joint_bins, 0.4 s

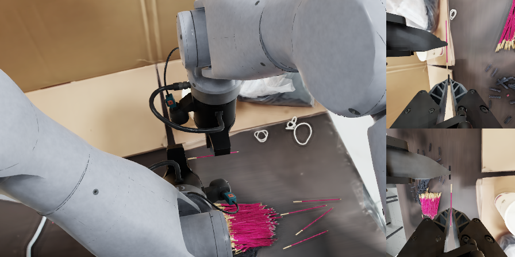R joints 20 -94 -75 -74 90 16 53, 384 -78 98, -29 0 -96, 96 0 -29, 1. L joints -6 -90 49 -115 -109 37 69, 371 -2 94, 71 -1 -71, -71 0 -71, 4. Camera 100 7 845, 41 -6 -91, -16 -99 0

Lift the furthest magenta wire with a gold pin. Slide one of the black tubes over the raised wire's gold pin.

128 128 128 128 128 128 128 0 128 126 128 129 127 128 128 0
